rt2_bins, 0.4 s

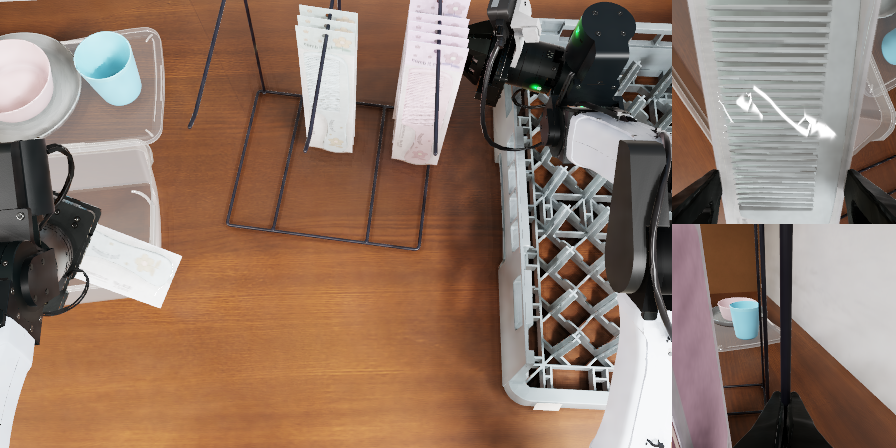R 543 -125 172, 35 93 0, 93 -35 3, 4. L 298 296 202, 45 20 -87, 84 -42 34, 60. Camera 32 25 892, 36 -2 -93, -5 -100 0

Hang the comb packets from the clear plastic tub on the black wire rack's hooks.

0 128 128 128 128 128 128 255 114 96 131 158 103 81 203
